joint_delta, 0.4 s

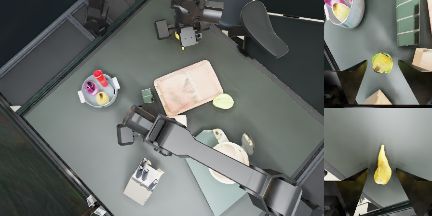R joints 43 105 68 -55 -5 68, -192 -222 22, -5 -8 -100, 84 -54 0, 66. L joints 10 136 115 -45 -4 55, 162 -70 44, 18 -39 -90, -75 54 -38, 74. Camera 150 24 756, -12 -13 -98, -70 72 -1

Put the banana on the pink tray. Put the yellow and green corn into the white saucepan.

R500500497502500500498 L501501498503500501498
